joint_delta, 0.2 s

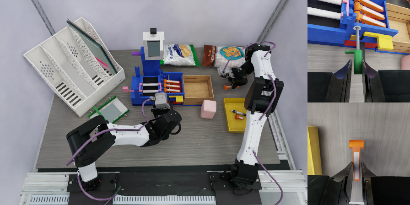R joints -13 145 134 -85 -23 -109, 468 -377 44, -3 41 -91, 100 8 0, 12. L joints -63 103 52 19 -52 -43, 308 -21 109, 94 -9 -34, 0 -96 27, 15. Camera -140 21 964, 49 2 -87, -1 -100 -2

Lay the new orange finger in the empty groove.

R500501512490501500488 L500500500500500500485
